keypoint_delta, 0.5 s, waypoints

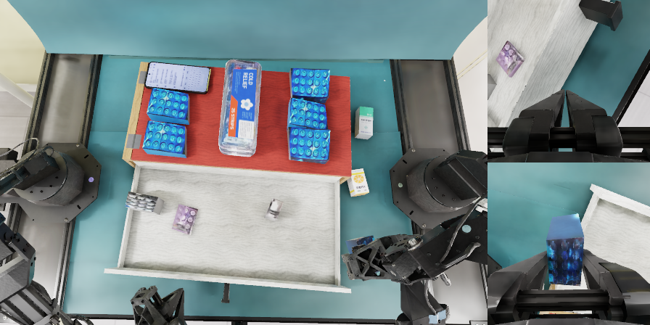R 265 680 -7, -1 100 -1, -97 -1 -25, 33. L -139 758 -89, 35 73 59, 43 43 -79, 0. Camera 806, 1 96 28, 100 -1 0

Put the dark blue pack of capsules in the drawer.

R422504500488501494514501510 L500500500500500500500500500
